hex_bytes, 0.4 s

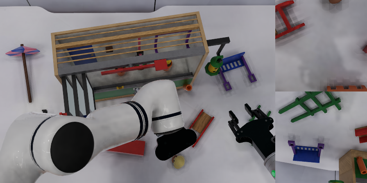R 244 726 169, -29 50 81, -91 11 -40, 34. L 2 822 197, -12 97 23, -87 1 -49, 13. Camera 868, 0 96 30, 100 0 0

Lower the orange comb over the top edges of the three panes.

8008008008008008005D17C6807700800800800F1D
